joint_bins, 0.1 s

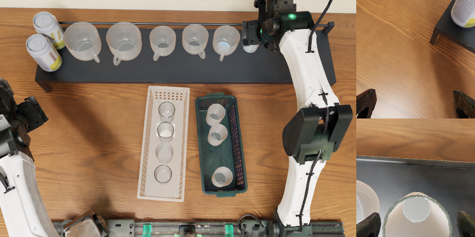R joints 6 131 126 -55 0 0, 563 -201 162, 48 4 -88, 9 -100 0, 70. L joints 30 70 60 -40 0 0, 288 426 218, 54 33 -77, 52 -85 0, 70. Camera 45 52 928, 31 -2 -95, 0 -100 3

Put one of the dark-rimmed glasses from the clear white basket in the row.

130 122 125 126 128 130 198 128 128 128 128 128 128 193
